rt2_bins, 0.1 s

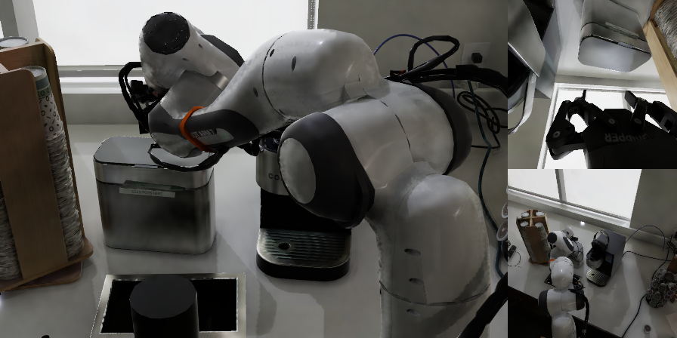R 746 259 350, 74 -1 -67, 1 100 0, 88. Camera -452 274 902, 85 -13 -51, -15 -99 0

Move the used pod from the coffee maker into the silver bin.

1 128 128 128 128 128 128 1
